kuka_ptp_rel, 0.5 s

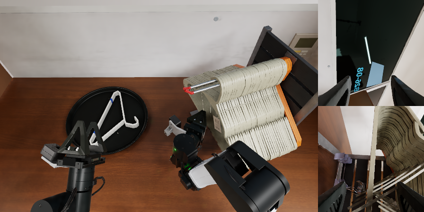R joints 36 111 37 72 64 -91, 404 -150 155, 88 -48 -2, 4 3 100, 65. L joints -32 37 10 60 -24 -85, 247 174 359, 87 -7 49, -46 22 86, 52. Camera -7 -7 779, 60 2 -80, 1 -100 -1

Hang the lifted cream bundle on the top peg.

R: PTP_REL {A1 7.99, A2 -2.10, A3 -3.32, A4 1.26, A5 8.15, A6 -0.25}
R: GRIP(65.9)
L: GRIP(51.7)
